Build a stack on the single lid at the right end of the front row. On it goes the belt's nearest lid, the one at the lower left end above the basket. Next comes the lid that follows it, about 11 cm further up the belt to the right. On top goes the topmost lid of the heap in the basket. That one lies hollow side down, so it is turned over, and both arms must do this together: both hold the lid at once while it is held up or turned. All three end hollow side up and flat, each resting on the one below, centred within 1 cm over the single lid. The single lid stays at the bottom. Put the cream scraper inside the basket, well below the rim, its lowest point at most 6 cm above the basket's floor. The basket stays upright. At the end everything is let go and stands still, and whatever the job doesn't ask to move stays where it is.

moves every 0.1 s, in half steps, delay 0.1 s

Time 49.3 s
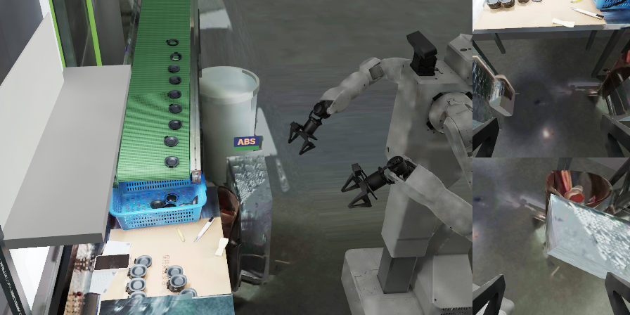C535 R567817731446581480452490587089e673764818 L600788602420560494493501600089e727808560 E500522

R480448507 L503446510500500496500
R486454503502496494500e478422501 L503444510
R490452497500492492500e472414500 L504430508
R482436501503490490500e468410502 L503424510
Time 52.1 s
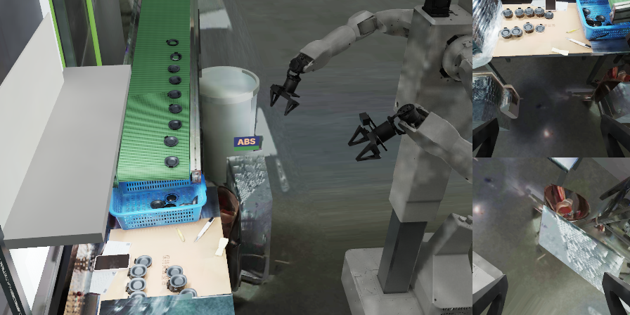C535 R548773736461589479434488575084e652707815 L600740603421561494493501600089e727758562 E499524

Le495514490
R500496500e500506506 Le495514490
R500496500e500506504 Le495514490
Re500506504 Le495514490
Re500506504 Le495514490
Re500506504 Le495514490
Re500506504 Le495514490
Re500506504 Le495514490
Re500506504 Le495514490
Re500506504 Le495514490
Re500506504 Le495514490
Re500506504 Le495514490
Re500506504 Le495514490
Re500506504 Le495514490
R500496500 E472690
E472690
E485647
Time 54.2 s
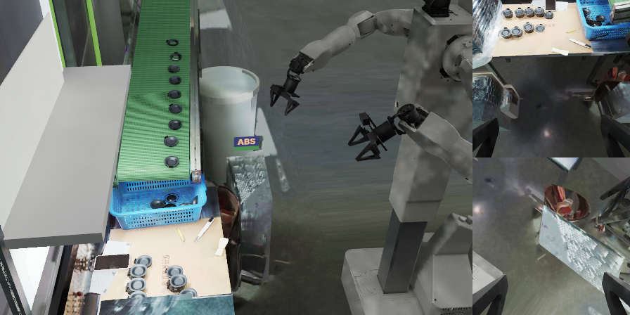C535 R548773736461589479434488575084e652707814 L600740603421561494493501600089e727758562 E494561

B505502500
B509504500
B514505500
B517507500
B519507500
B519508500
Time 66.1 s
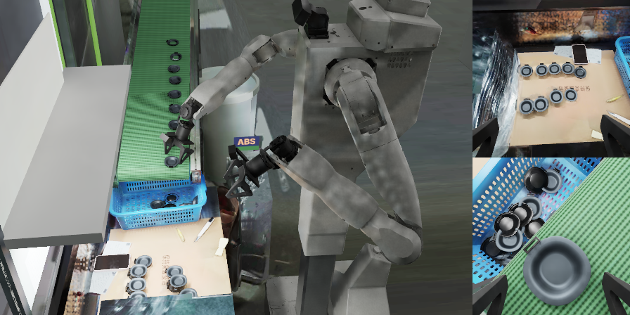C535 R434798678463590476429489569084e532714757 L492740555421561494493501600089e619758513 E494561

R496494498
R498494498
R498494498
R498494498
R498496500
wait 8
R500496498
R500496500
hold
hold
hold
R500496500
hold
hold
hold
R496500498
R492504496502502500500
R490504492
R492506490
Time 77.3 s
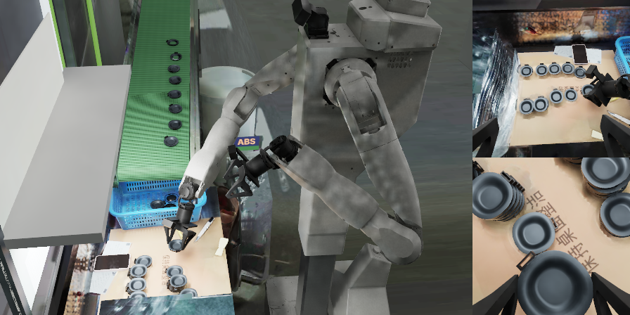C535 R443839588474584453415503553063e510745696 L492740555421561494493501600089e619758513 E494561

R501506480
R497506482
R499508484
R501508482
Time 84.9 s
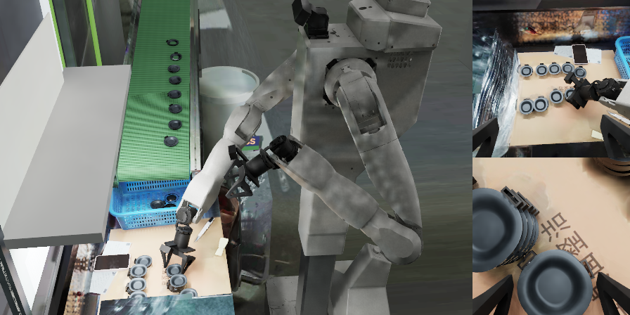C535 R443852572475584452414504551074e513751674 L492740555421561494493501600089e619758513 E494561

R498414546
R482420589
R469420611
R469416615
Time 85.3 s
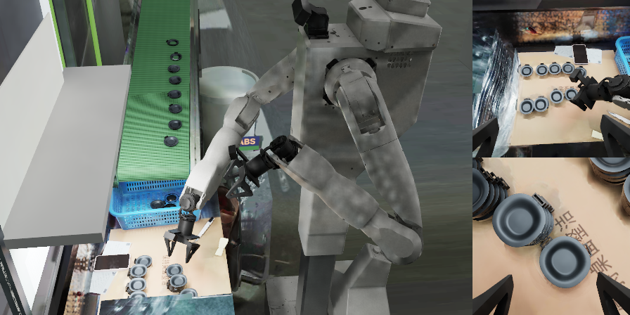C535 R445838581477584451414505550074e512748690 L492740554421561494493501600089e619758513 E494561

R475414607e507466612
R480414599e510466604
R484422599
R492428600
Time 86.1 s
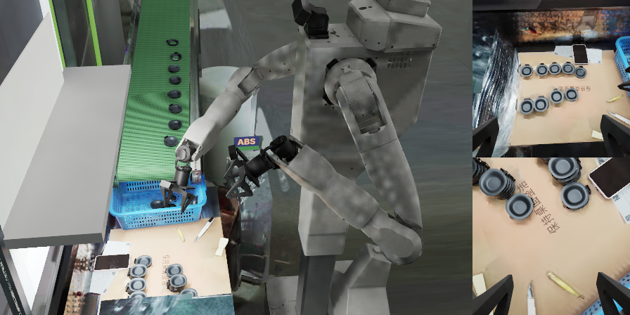C535 R439808617476584452414504551074e515733727 L492740554421561494493501600089e619758513 E494561

R482420603502504502500
R484426605
R486442597504506502500e519438567
R488456587504506502500e516444555
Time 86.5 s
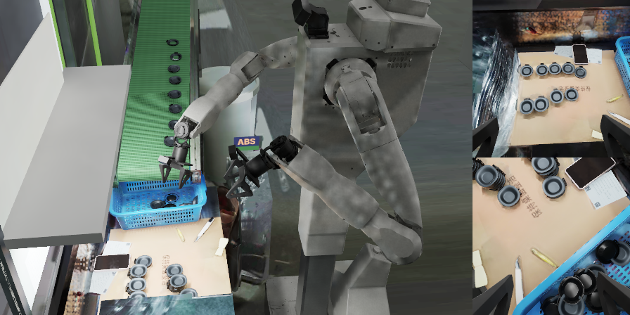C535 R437795636475584453415504553074e519723741 L492740554421561494493501600089e619758513 E494561

R487460579504506502500
R490472550
R498480548502506500500
R499482560504508502500
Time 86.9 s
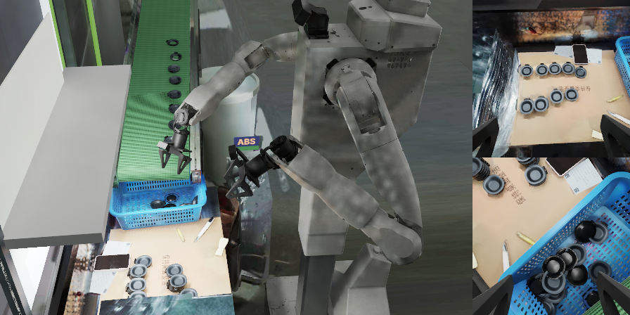C535 R436791647472585456417502556074e523716749 L492740554421561494493501600089e619758513 E494561

R497478572504508502500
R493484560504508502500e515464529
R493490562504510502500e515464527
R491486568506510504500
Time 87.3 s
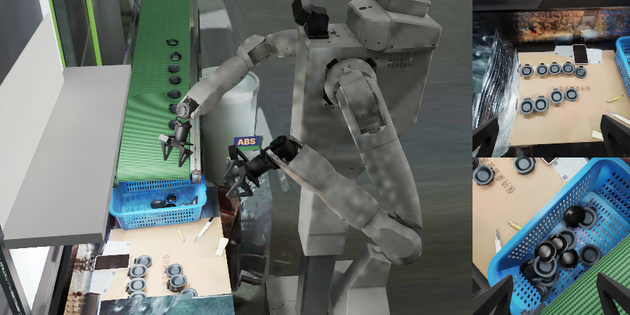C535 R436790660470587460420500560074e527712754 L492740554421561494493501600089e619758513 E494561

R491482574506510504500
R492488558504508502500
R493490560504510502506
R493490566504512502506
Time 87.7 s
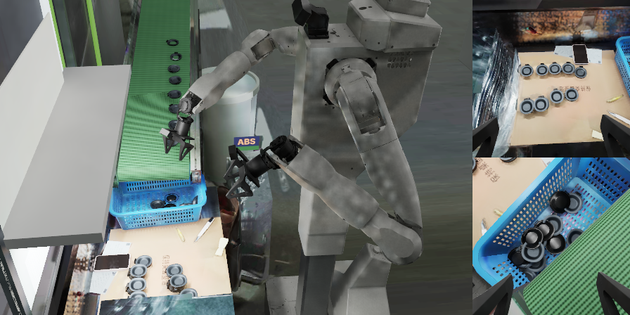C535 R436789671467588465424497565076e531708759 L492740554421561494493501600089e619758513 E494561

R495490576506512502500
R496492558504508502500
R496492558504508502500
R497492566506510502500
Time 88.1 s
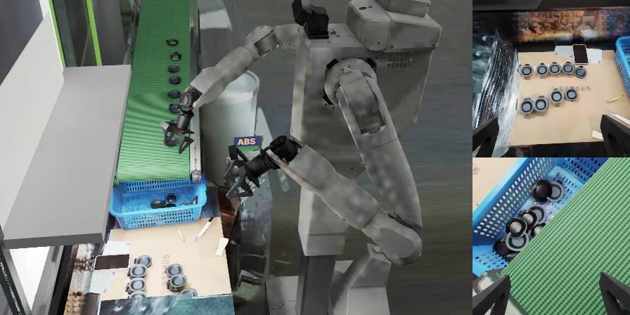C535 R435787682464588469428495569079e535705763 L492740554421561494493501600089e619758513 E494561

R495492578506512504500
R496492558504510502500
R498494560504510502500
R498494560504510502500
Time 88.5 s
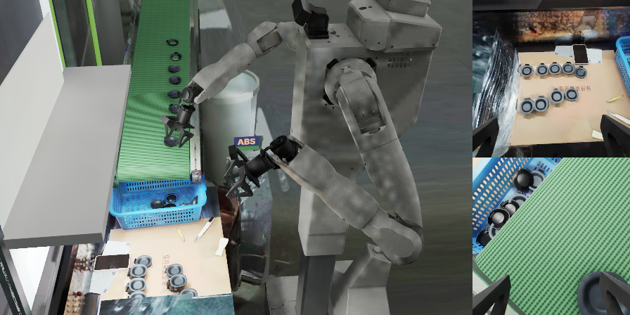C535 R434786694461588475432491573079e539702766 L492740554421561494493501600089e619758513 E494561

R498494560504508502500
R498494554504508500500
R498494540504506500500
R495502526502504500505
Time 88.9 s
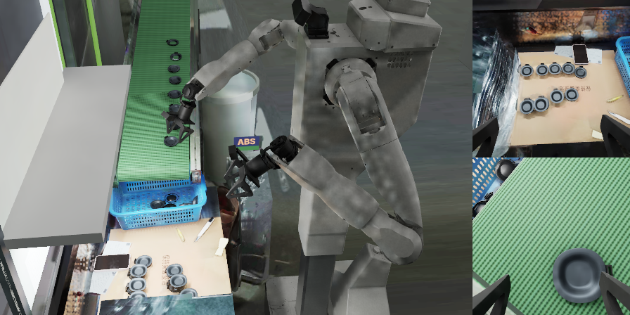C535 R433786703459589478436489576079e542700768 L492740554421561494493501600089e619758513 E494561

R493510516500504502505
R493512516
R497512512e492490498
R496510510502502500500e490488498
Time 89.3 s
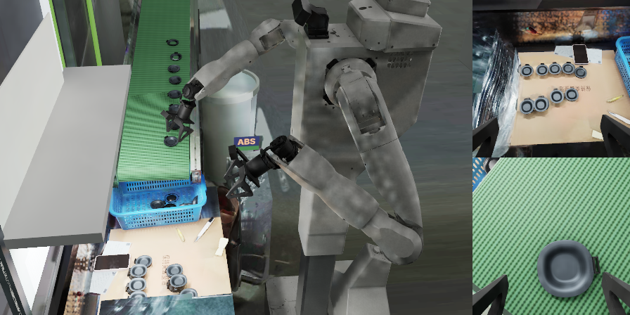C535 R433790706458589479437489577083e542700768 L492740554421561494493501600089e619758513 E494561

R492504508
R478490507
R482494507
R492498504
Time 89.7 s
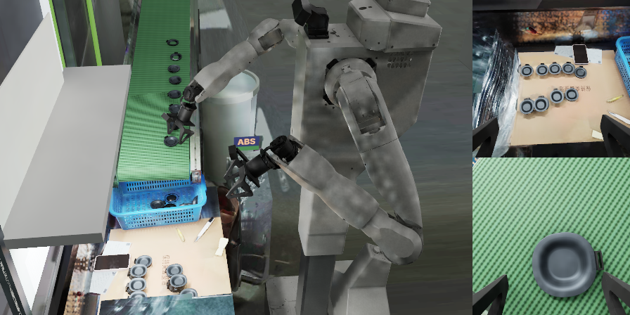C535 R433792708459589481438488578083e541700768 L492740554421561494493501600089e619758513 E494561

R496494498
R498494496
R498494498
R498494498
R498494496
R498494498
R498494500
R498496500
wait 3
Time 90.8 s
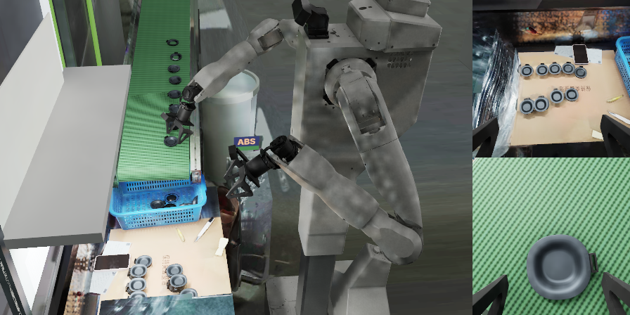C535 R432792708458589481438488578083e541700767 L492740554421561494493501600089e619758513 E494561

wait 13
R496498498500496498500
R490498496500492498500
R488496497502494500500
R488500495502494500500
R492504494500490496500
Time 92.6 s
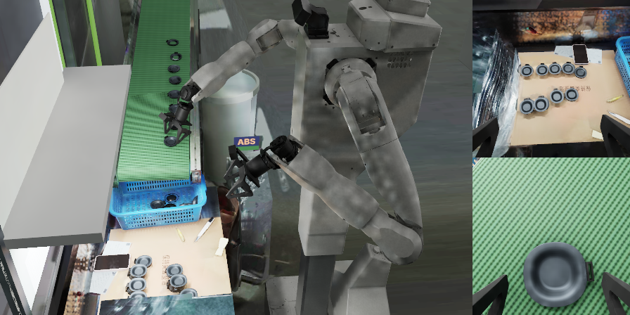C535 R430792707460589480435488575083e539700766 L492740554421561494493501600089e619758513 E494561

R492502496500492498500
R490502500
R494508500
R498510500
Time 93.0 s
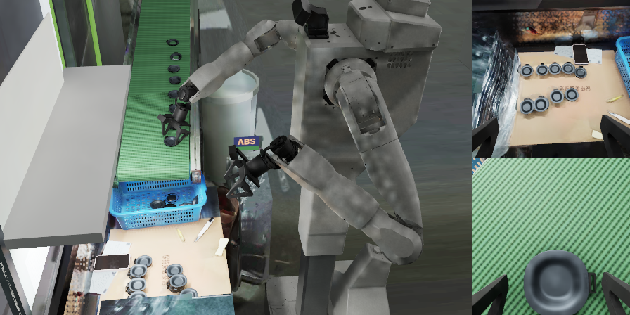C535 R428793707461589477432489572083e537700765 L492740554421561494493501600089e619758513 E494561

R502508500
R502506502
R502508504
R504508504
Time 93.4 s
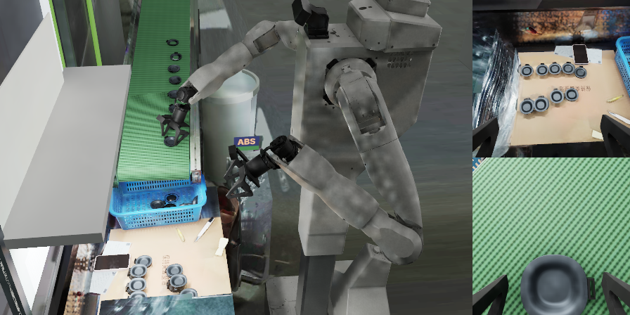C535 R427793707461589477432488572083e537701765 L492740554421561494493501600089e619758513 E494561

R504506502
R504506502
R504508502
R504508502
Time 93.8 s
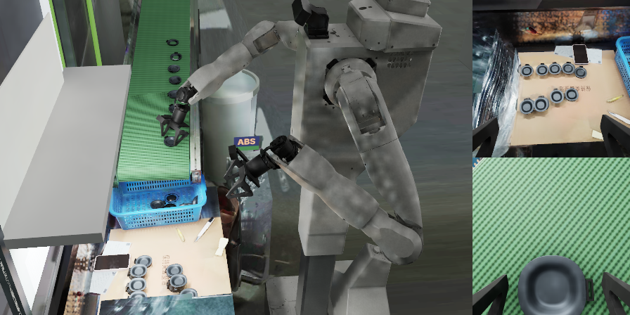C535 R427794707461589477432488572083e536701765 L492740554421561494493501600089e619758513 E494561

R504508502
R506508504
R506508504
R506510504
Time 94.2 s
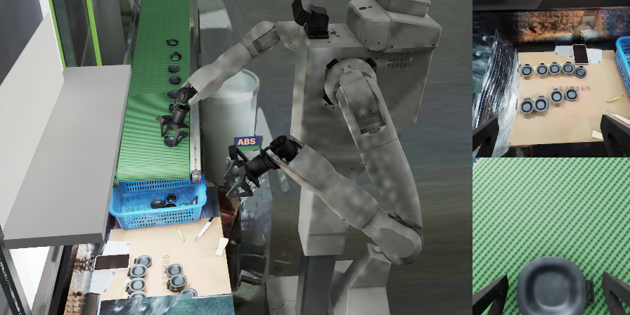C535 R427794707461589477432488572083e536701765 L492740554421561494493501600089e619758513 E494561

R506510504
R506508502
R506508502
R504508502
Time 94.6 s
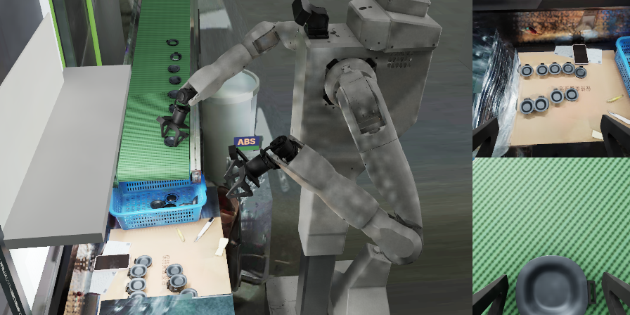C535 R427795707461589477432488572083e536702764 L492740554421561494493501600089e619758513 E494561

R504510502
R506510502
R506508502
R506508504
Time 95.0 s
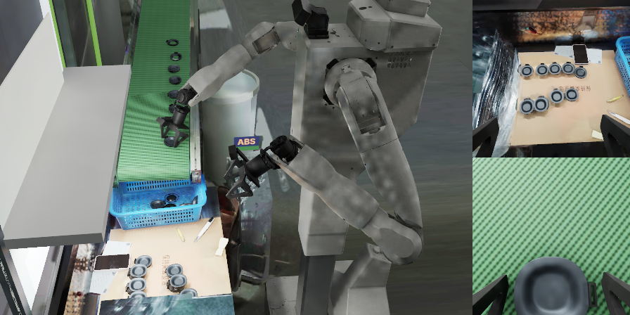C535 R427796707461589477432488572083e536702764 L492740554421561494493501600089e619758513 E494561

R506508504500500498495
R500500500500500500495
R500500500500500500492
R504500498500500500495
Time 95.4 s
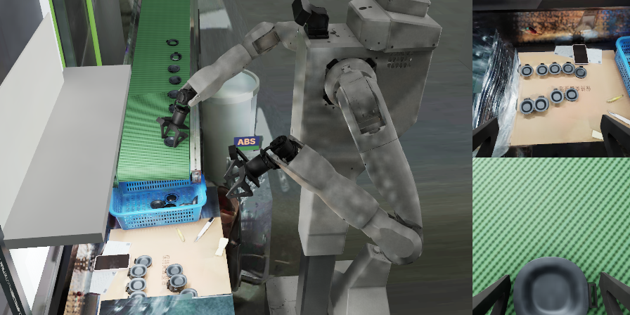C535 R427796707461589477431489572076e536702764 L492740554421561494493501600089e619758513 E494561

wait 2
R502500504
R502502504
R502502504
R502502502500500500495
R502502502500500500495
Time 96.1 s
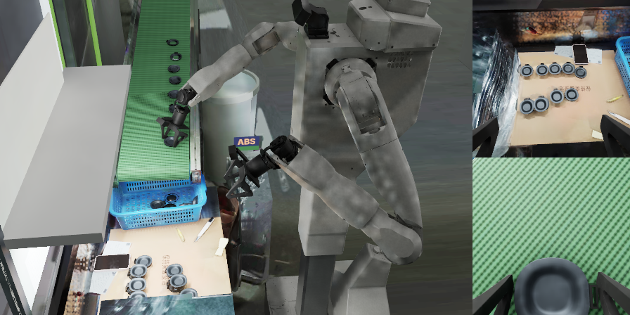C535 R427796707461589476431489572072e536702764 L492740554421561494493501600089e619758513 E494561

R502502504502500500490
R502502504502500498490
R502502504502500498490
R498500506502502500490
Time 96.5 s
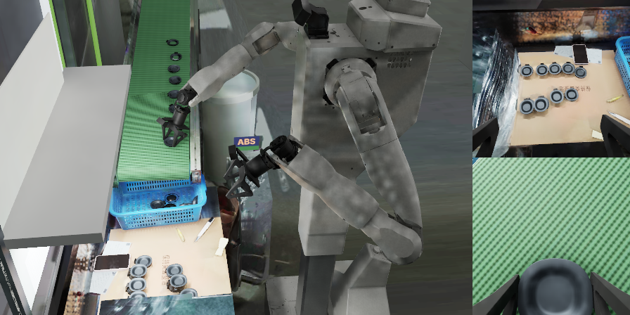C535 R427796706461589476431489572061e536702764 L492740554421561494493501600089e619758513 E494561

R498500506502502500495
R498500506502500500495
R500488504502500500495
R500476500502500500505
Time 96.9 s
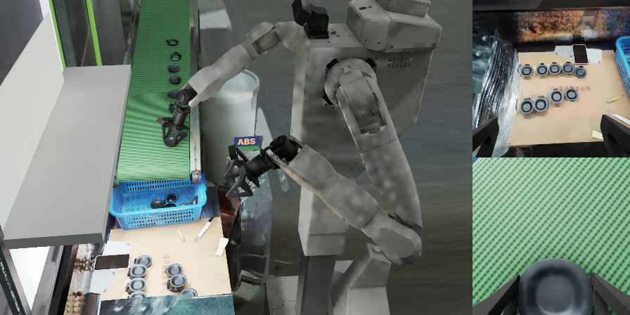C535 R427796706461589476431489572061e536702764 L492740554421561494493501600089e619758513 E494561

R501448488
R501424472
R493438478
R484458491
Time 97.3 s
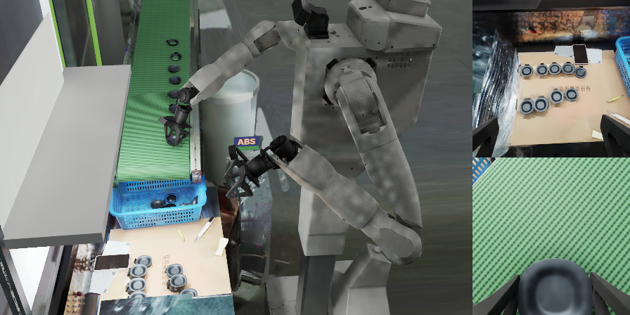C535 R429789702462590477431489571061e537701765 L492740554421561494493501600089e619758513 E494561

R492484502
R498490500
R500492500
R500492500
R498492500
R500494500
R500494500
R500496500
R500496500
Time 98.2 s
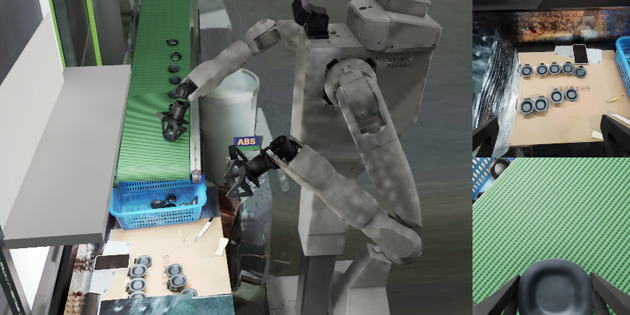C535 R427787703461589477431488572061e536700765 L492740554421561494493501600089e619758513 E494561

R500496500
R500496500
hold
hold
R498496500
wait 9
R505498470
R508500442
R513502419
R511502429
R511504435
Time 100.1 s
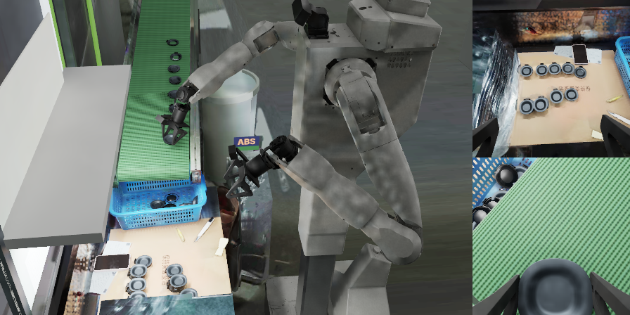C535 R429788692461589477431489572061e534702763 L492740554421561494493501600089e619758513 E494561

R509504436
R511504423
R511502437
R513502431
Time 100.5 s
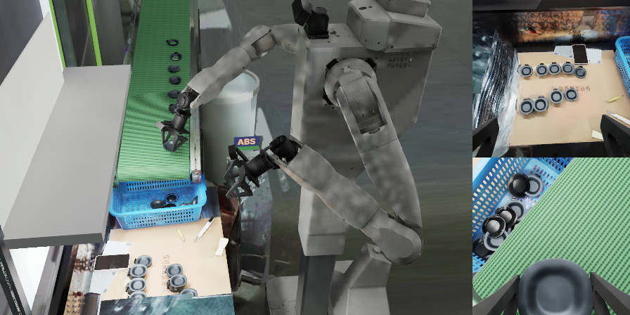C535 R430789680461589477431488572061e530705760 L492740554421561494493501600089e619758513 E494561

R511502433
R513502423e469510473
R513502439e471500479
R513502433
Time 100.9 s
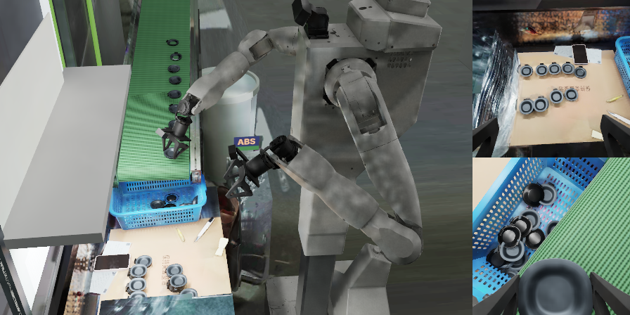C535 R434792669463590478431490572061e526709755 L492740554421561494493501600089e619758513 E494561

R499490432
R501492422
R509500436
R515508433e469500471
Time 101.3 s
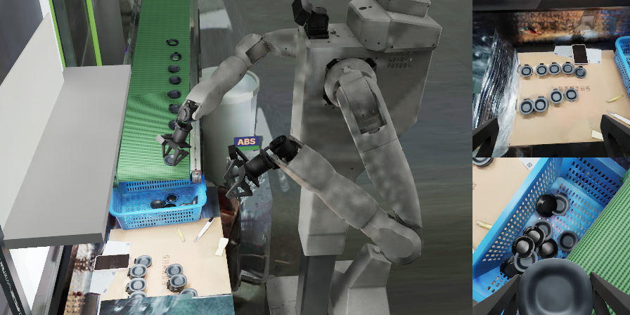C535 R433790657460589477432488572061e521711750 L492740554421561494493501600089e619758513 E494561

R517516435498498498500e467500469
R513514427
R495494440
R505506438494494500500
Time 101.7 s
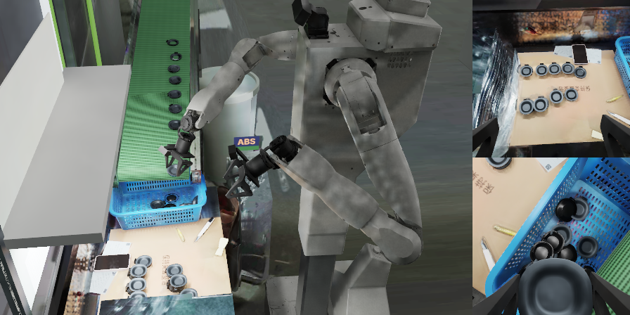C535 R436794646462589477431489572061e516714744 L492740554421561494493501600089e619758513 E494561

R511522437496494498500
R509528434496494500500
R516524445e479510469
R521528443496494498500e481510469
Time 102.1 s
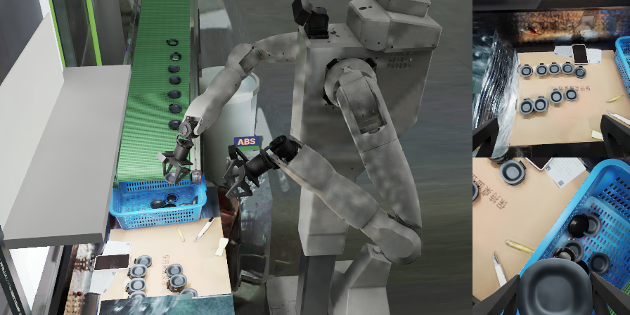C535 R438798635463589473429491570061e512717738 L492740554421561494493501600089e619758513 E494561

R514532445496494498500
R505532438494492500500
R508524454496494500500
R516528449496492498500
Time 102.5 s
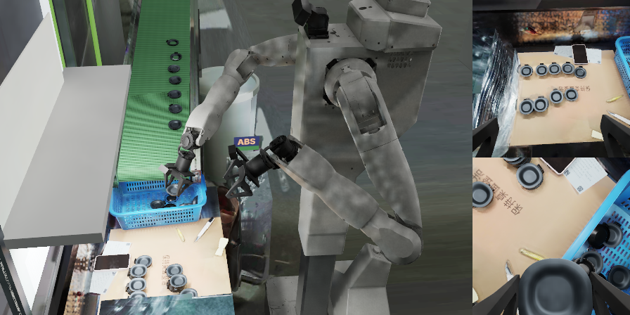C535 R438804626463588469426493567061e509721732 L492740554421561494493501600089e619758513 E494561

R520542447496492498500
R517552443496492498500e500542456
R520534451496492498500e505536468
R524536451494492496500
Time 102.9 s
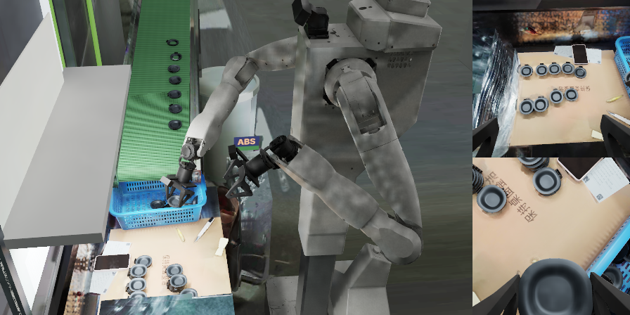C535 R441812617466587465423495563061e508726725 L492740554421561494493501600089e619758513 E494561

R520540447494492496500
R509544444494494500500
R510528454496494500500
R520530449496492498500e510534462
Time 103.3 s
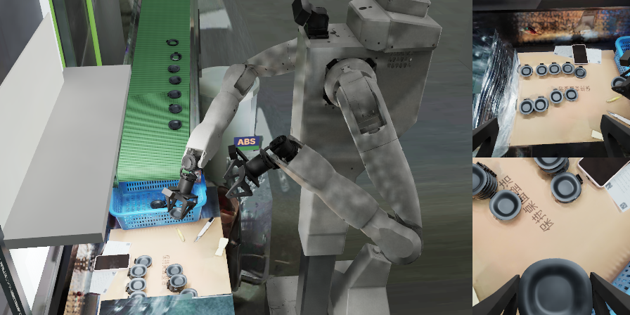C535 R442819608468586460420498560061e508732718 L492740554421561494493501600089e619758513 E494561

R522542447496492496500e514542457
R524556445494492496500
R526538453496492496500
R516532451496494498500
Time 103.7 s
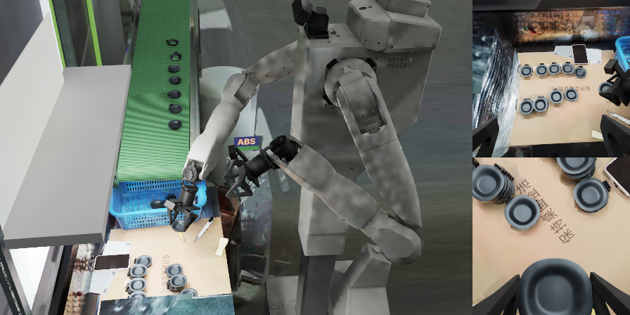C535 R446828599472586457417501556061e509738710 L492740554421561494493501600089e619758513 E494561

R506534448496494498500e510532450
R502540448496494500500e516536445
R514530455
R518532463
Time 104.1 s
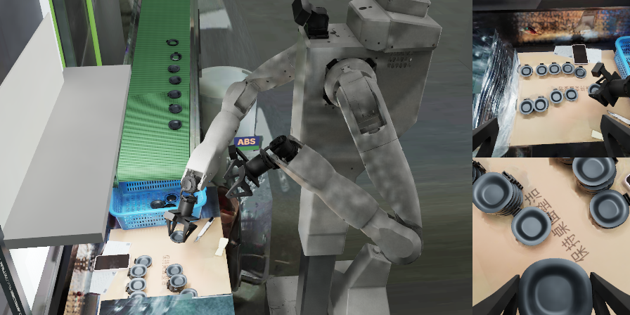C535 R445834591473584454415502553061e510742702 L492740554421561494493501600089e619758513 E494561

R503524472
R493520476
R497512476
R499510478e509512476
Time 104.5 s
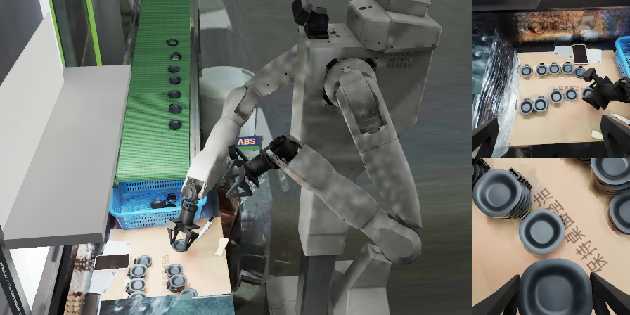C535 R445838587473585454415502553061e510745696 L492740554421561494493501600089e619758513 E494561

R499508482e511512479
R505512486
R505510486
R501508486
